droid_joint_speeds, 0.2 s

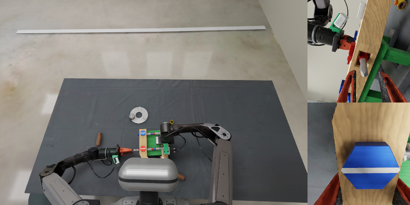R joints 29 159 -67 -13 -91 -90, 382 -78 116, -1 0 -100, -4 100 0, 46. L joints 4 128 -83 -92 44 -146, 335 136 108, 4 -100 1, -24 -1 -97, 26. Camera 52 -24 1212, 50 1 -87, -1 -100 -2

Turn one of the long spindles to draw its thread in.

[0.00, 0.00, 0.00, 0.00, 0.00, 0.00, 1.00, -0.01, 0.04, 0.09, 0.04, -0.11, -0.02, 0.74]
